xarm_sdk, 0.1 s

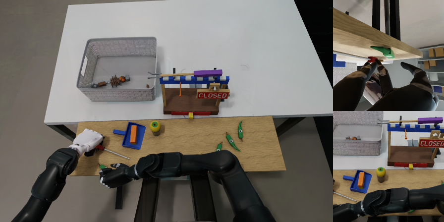R 327 245 29, 53 63 -57, -75 66 2, 40, tips 2 85 168, 2 142 186, -10 96 122, -27 101 119, -48 106 117. L 431 295 9, -1 1 -100, 91 -42 -1, 15, tips -4 106 163, -3 143 171, 7 109 114, 24 112 115, 42 111 114. Camera 146 -12 862, 45 2 -89, -4 -100 -4
right.set_servo_cartesian([326.9, 244.9, 28.6, 178.4, 55.4, -132.4])
right.set_gripper_position(362)
right.move_thumb(2.3, 85.3, 168.3)
right.move_index(1.8, 142.5, 186.2)
right.move_middle(-10.4, 95.9, 121.6)
right.move_ring(-27.3, 101.2, 119.4)
right.move_little(-47.9, 105.7, 117.2)
left.set_servo_cartesian([430.7, 294.8, 8.8, -179.5, -0.3, 65.4])
left.set_gripper_position(136)
left.move_thumb(-4.2, 106.3, 162.6)
left.move_index(-2.9, 143.4, 170.8)
left.move_middle(6.6, 109.4, 114.1)
left.move_ring(24.3, 112.2, 115.2)
left.move_little(42.3, 110.8, 113.8)

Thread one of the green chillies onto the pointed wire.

right.set_servo_cartesian([329.9, 245.0, 29.8, 179.3, 55.7, -131.9])
right.set_gripper_position(357)
right.move_thumb(2.3, 85.7, 168.2)
right.move_index(1.8, 142.1, 186.1)
right.move_ring(-27.2, 101.2, 119.3)
left.set_servo_cartesian([430.7, 294.8, 8.7, -179.5, -0.1, 65.4])
left.set_gripper_position(0)
left.move_index(-2.9, 143.3, 170.8)
